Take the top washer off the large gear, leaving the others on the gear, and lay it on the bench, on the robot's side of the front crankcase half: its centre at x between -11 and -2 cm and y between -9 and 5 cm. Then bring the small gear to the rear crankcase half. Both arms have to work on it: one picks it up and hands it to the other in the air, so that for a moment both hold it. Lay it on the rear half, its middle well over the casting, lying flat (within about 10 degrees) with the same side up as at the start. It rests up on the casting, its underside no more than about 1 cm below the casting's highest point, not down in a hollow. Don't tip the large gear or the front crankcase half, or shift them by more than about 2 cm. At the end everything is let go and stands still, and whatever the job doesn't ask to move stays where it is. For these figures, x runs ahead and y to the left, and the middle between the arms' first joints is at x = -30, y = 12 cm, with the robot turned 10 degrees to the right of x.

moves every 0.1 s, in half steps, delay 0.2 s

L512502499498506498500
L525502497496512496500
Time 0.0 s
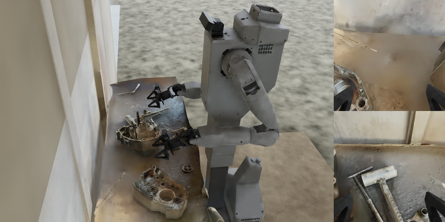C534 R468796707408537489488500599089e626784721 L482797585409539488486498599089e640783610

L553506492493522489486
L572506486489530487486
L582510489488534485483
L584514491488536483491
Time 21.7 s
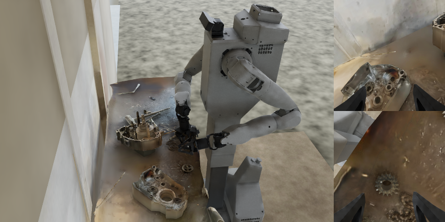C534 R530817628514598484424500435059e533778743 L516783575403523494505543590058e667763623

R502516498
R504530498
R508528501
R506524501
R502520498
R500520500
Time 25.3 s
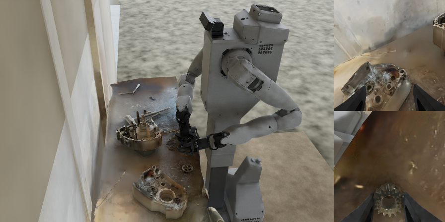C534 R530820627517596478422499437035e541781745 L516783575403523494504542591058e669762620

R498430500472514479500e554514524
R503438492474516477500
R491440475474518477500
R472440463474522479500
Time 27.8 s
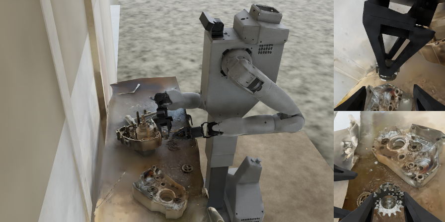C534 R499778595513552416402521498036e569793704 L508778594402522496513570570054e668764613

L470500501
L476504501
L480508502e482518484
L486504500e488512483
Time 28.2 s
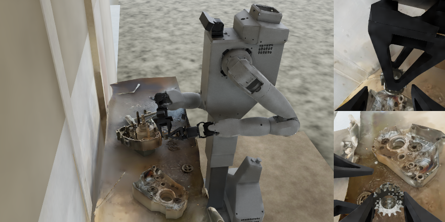C534 R499778595513552416402521498036e569793704 L502778594402521496512570570053e664768612

L486502502
L486504502
L484506502
L484504500
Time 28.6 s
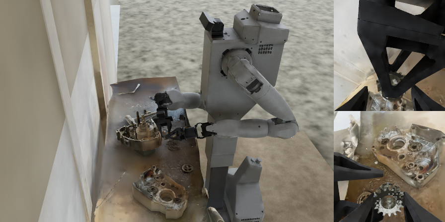C534 R499778595513552416402521498036e569793704 L499779594402521496513570570053e661770610

L490502501500500500495
L496502502500502500495
L498502502500502500492
L500504502498500500492
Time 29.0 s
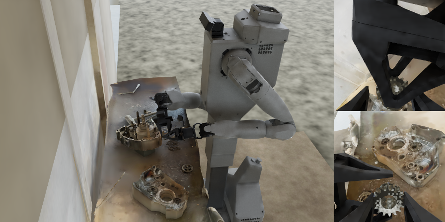C534 R499778595513552416402521498036e569793704 L498779594402520496512570570048e659772610

L500504502500500500492
L500502502500500500492
L500500500500500500492
L500498498500500500492
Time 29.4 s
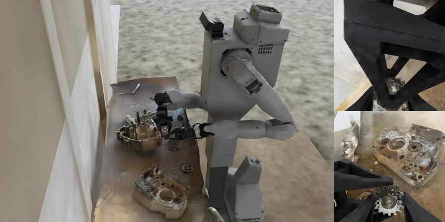C534 R499778595513552416402521498036e569793704 L498780594402521497513570570035e659772610

L500500500500500500495
L500500500500500500495
L500500500500500500506
hold
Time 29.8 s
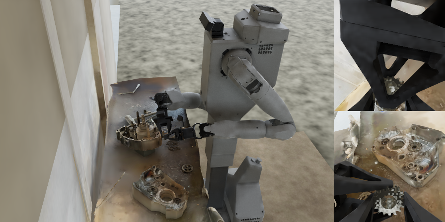C534 R499778595513552416402521498036e569793704 L498780594402521497513570570035e659772610

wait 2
R500500500500500500514
R498500500500500500514
R498500500500500500510
hold
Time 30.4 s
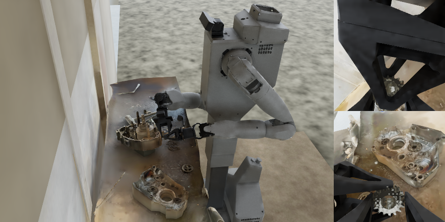C534 R499778595513552416402521498047e568793704 L498780594402521497513570570035e659772610

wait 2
R499496506
R497492512
R494486521
R492482531
R489474541e494500513
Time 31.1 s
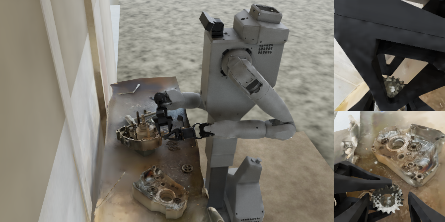C534 R498777597513552416402521498048e568793704 L498780594402521497513570570035e659772610

R487468545e493500511
R478458556495502506500 L496506485504496500500
R476454566491500509500 L491510471510492501500
R466456583486502519500 L483520442520484500500
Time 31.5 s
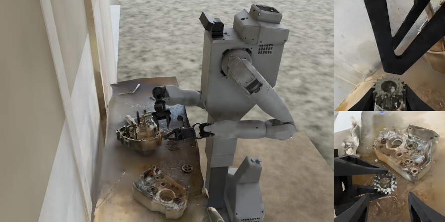C534 R495769607512550414402520498048e567793709 L497781593402522496512569571035e657773611

R466460589481502524500 L476526425528480501500
R475470574484502520500 L473526418532476502500e457530509
R483480558488500515500 L475528423532476500500e456528499
R494486534491498511500 L474528425532478500500
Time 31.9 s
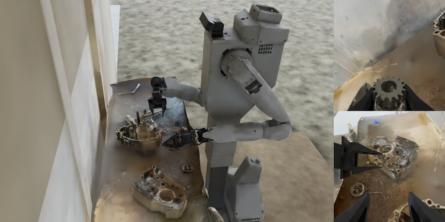C534 R487761623503541409400505499048e567793714 L494787578404524486500553585035e651777613

R496490522493500507500 L473524418530478501500
R501498510 L473526418532476502500e446530498
R504500502 L472526426532476502500e447528488
L473526422530478501500
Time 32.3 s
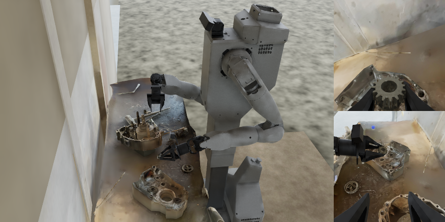C534 R486759627502538407400501498048e569793716 L490793562407529476486531594035e641782614

L472522412528476501500
L469526418532476502500e433528488
L468530426534478502500e436524481
L475538441526484503500
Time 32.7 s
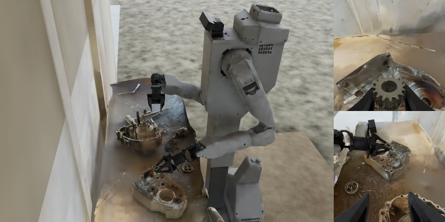C534 R486759627502537407400501498048e569793716 L486798546412534467470514595035e631787613

L483540440516486502500
L487538476508494501500e486506480
L490532497e507500475
L493518509
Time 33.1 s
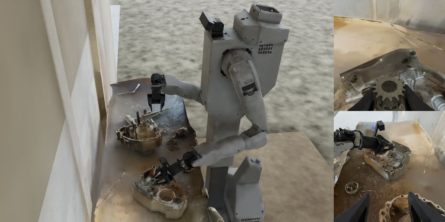C534 R486759627502537407400501498048e569793716 L483807535415539464460500592035e623790611

L500512496
L500504498
Le507498489
Le507498489
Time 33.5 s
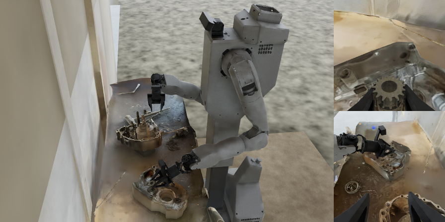C534 R486759627502537407400501498048e569793716 L482811537415539465462500593035e624790609

hold
hold
L498496502
hold
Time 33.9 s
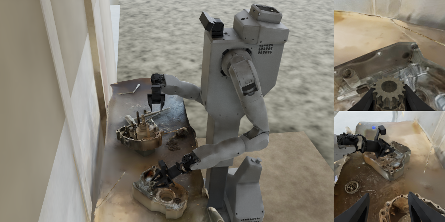C534 R486759627502537407400500498048e569793716 L482810536415539465462500592035e624790608

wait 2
L500504502
L500510500
L500514500
L500516500
L498516500e508498481
L498514500e510496479
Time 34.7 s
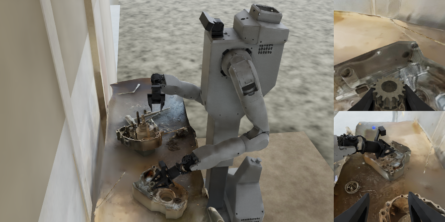C534 R486759627502537407400500498048e569793716 L482812536415538465462500592035e624790607

L500512498
L503510494
L502512498
L502512498
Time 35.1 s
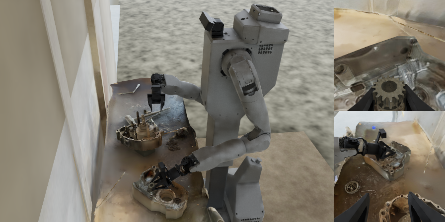C534 R486759627502537407400500498048e569793716 L481814537414538465463500593035e625789605

L502514498
L502516498e505498489
L500500500500500500500
L500500500
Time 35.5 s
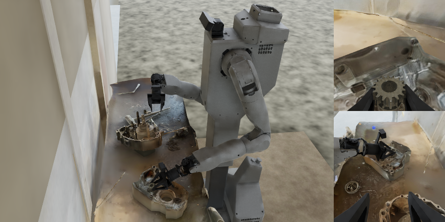C534 R486759627502537407400500498048e569793716 L481814536414536464462500592035e625789605

hold
L502504500
L502506500
L502504500500498500520
L502504498500498500520
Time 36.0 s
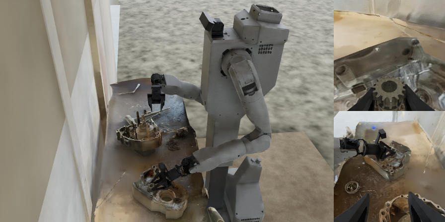C534 R486759627502537407400500498048e569793716 L481814536414536464462501593035e626789604

L502506500500500498512
L500504500
L502504500
L502504500
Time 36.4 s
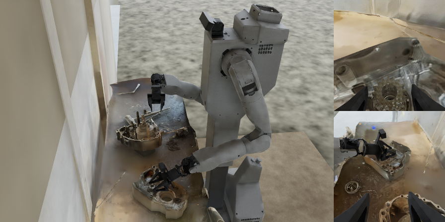C534 R486759627502537407400500498048e569793716 L481814536414536464462501593053e627789604

L504500502
L508492503
L521474508
L533462512
L552452518
L568448522
L564458523e567472510
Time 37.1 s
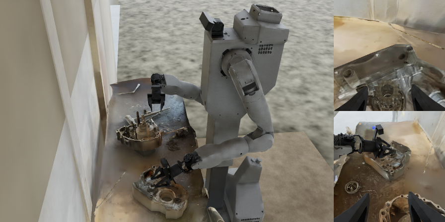C534 R486759627502537407400500498048e569793716 L486805539413535465463501593053e632787605

L552468518e558474503
L535484510
L522490504
L510496503
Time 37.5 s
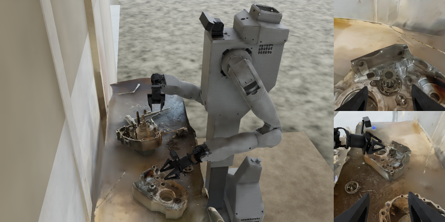C534 R486759627502537407400500498048e569793716 L497798543414536465462501593053e641783607

L506500499
L504504496
L502506496
L502504496
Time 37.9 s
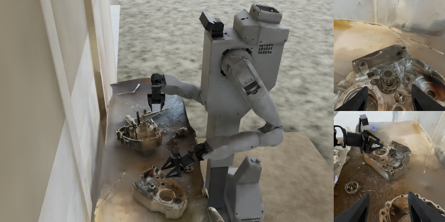C534 R486759627502537407400500498048e569793716 L497796543413535465463501593053e643782607

L502504496
L502504496
L502506496
L502504498
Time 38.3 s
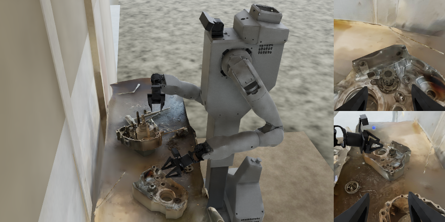C534 R486759627502537407400500498048e569793716 L497797543413535465463501593053e643782607

hold
L502504498
L502504498
hold
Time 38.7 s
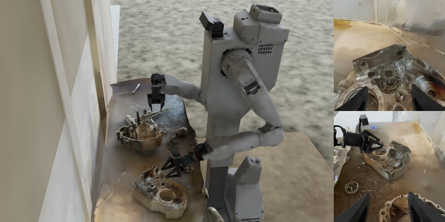C534 R486759627502537407400500498048e569793716 L497797543413536465463501593053e643782607

hold
hold
hold
hold
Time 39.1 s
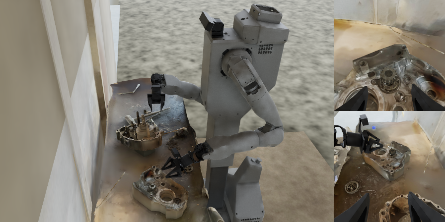C534 R486759627502537407400500498048e569793716 L497797543413536465463501593053e643782607

done
